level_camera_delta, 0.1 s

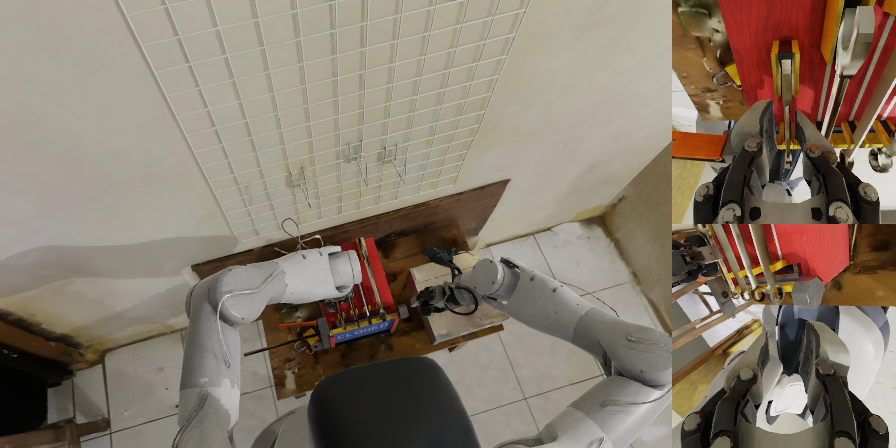R 195 1227 328, -60 80 2, 80 60 -5, 26. L -6 1305 359, -1 100 0, 97 1 26, 15. Camera 1481, -1 91 41, 100 1 0

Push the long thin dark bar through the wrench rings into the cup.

R500500500500500500499 L501500499499500499506
